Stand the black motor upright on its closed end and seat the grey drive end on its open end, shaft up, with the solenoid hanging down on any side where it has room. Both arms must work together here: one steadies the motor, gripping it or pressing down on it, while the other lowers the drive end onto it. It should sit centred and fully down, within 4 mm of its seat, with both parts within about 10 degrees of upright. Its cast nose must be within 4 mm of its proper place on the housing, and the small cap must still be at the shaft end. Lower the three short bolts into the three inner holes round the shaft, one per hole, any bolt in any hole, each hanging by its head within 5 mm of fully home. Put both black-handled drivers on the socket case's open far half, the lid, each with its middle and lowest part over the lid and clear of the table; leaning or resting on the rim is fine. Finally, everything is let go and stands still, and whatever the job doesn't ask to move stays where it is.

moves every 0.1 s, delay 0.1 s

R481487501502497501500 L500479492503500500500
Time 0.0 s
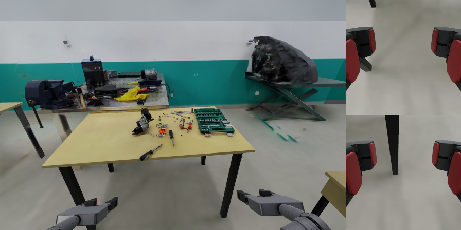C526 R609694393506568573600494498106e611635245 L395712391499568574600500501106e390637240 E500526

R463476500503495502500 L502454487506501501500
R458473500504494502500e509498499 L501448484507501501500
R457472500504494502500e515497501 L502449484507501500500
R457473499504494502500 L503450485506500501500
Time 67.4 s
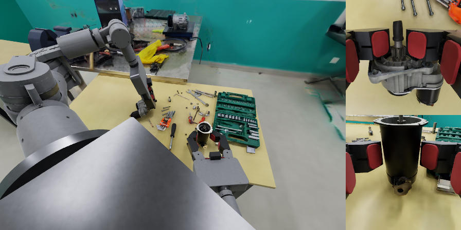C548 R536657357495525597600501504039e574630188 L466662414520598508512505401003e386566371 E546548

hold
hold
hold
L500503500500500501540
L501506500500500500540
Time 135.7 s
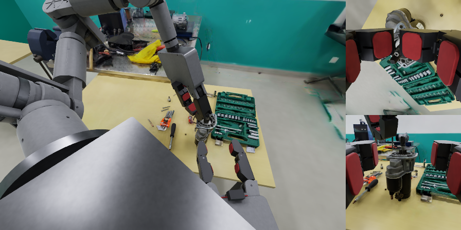C548 R538624320495497600600501505106e599628168 L522622356534593484453532583002e417532378 E546548

L501503500499500499500
L500503499e497508502
L500504499
L500505500
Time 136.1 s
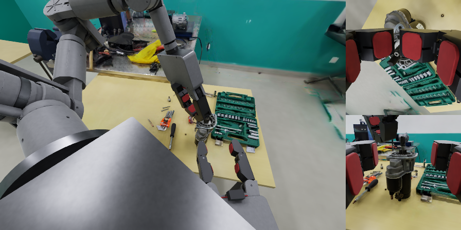C548 R538624320495497600600501505106e599628168 L522624355535592483454533582002e416534379 E546548

L500503500
hold
L500502500
L500503500
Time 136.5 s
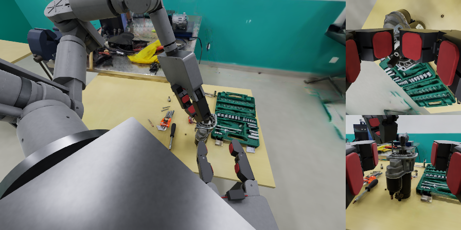C548 R538624320495497600600501505106e599628168 L522625355535592483454533583002e416535379 E546548

L500503500
L501503500e498507502
L500503500e498508502
L499504500
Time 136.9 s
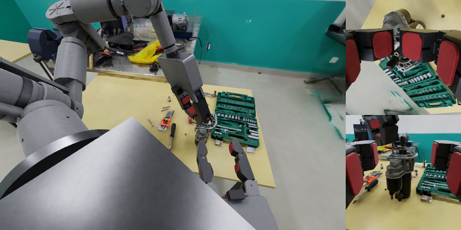C548 R538624320495497600600501505106e599628168 L522626355535592483454533582002e416537379 E546548

L500503500
L500503500
L500503500
L500503500
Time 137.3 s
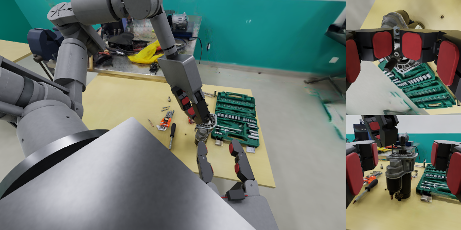C548 R538624320495497600600501505106e599628168 L522627355535592483454533583002e416538380 E546548

L500503500
L500503501
L500500500
L500500500
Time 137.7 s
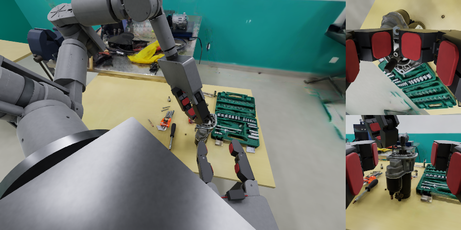C548 R538624320495497600600501505106e599628168 L522628355535592483454533583002e415538380 E546548

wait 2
L500501500
L500502500
L500503500
L501503500
L501503500
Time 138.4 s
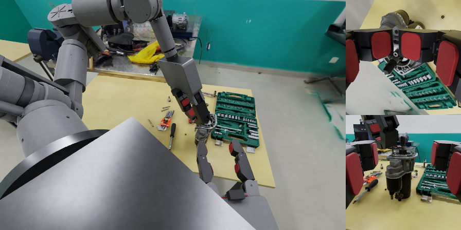C548 R538624320495497600600501505106e599628168 L522629355535592483454533583002e415539380 E546548

L500503501
L500502501
hold
hold
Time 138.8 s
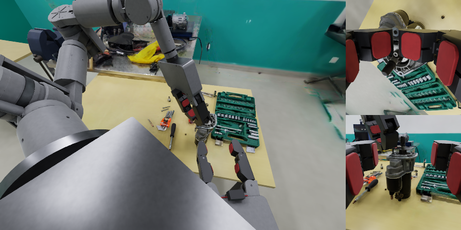C548 R538624320495497600600501505106e599628168 L522630355535592483454533583002e415539380 E546548

hold
L502496497500500500540
L504491493500500500540
L503481495500500500540
L500500500500500500526
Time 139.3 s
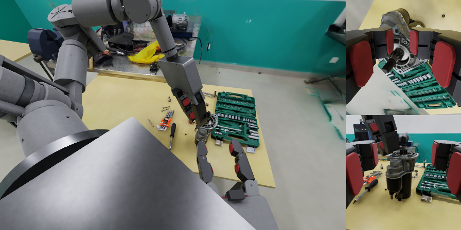C548 R538624320495497600600501505106e599628168 L523628355535592483453533582051e415539380 E546548

L500500500500500500508
L501494500
L499498497
L500500499500500500509
